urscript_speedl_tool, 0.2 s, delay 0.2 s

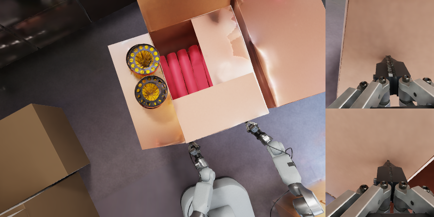R 604 1369 36, -48 51 71, 68 -29 67, 0. L 195 1367 -106, -35 44 83, 76 -38 53, 0. Camera 1794, 0 100 8, 100 0 0

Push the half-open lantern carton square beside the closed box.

speedl(in_tool([-0.029, -0.013, -0.009, 0.00, 0.00, 0.00]), a=5) # right
rq_move(255) # right
speedl(in_tool([-0.028, -0.018, -0.013, -0.02, 0.02, -0.01]), a=5) # left
rq_move(255) # left
